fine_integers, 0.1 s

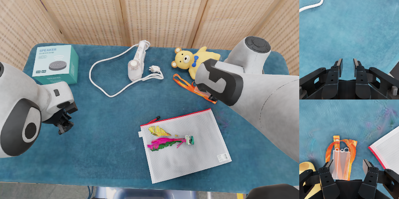R 605 -276 70, 2 0 -100, -95 32 -2, 58. L 406 296 172, 0 0 -100, -84 -54 0, 22. Camera 280 -4 754, 36 2 -93, 6 -100 0
60521,-27573,6990,-18255,25386,-183,5787,40590,29602,17170,27529,-15047,-21,2234

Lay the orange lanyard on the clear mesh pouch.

62458,-27875,6784,-17781,25928,-35,5781,40561,29607,17180,27543,-15053,-34,2237
